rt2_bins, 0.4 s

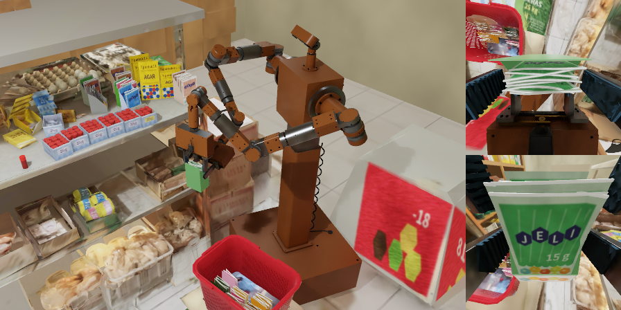R 555 135 -112, 77 55 -31, 58 -81 0, 74. L 564 139 -70, 2 3 -100, 58 -82 -1, 88. Camera 906 1538 957, -28 -78 -56, -94 34 0

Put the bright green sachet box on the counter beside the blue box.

0 107 115 128 128 128 128 54 144 141 135 128 128 127 1
